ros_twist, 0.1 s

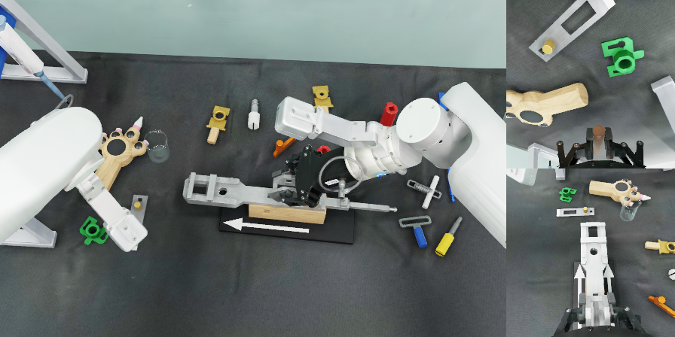R 539 33 108, 1 71 -70, 100 -3 -2, 27. L 548 368 65, 28 27 -92, -75 66 -4, 14. Camera 141 45 955, 45 4 -89, 8 -100 0

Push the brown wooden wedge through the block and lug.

right_twist: {linear: {x: 0.000, y: 0.000, z: 0.000}, angular: {x: 0.00, y: 0.00, z: 0.00}}
right_gripper: {position: 0.013}
left_twist: {linear: {x: -0.077, y: -0.115, z: 0.029}, angular: {x: 0.01, y: -0.09, z: -0.26}}
left_gripper: {position: 0.000}
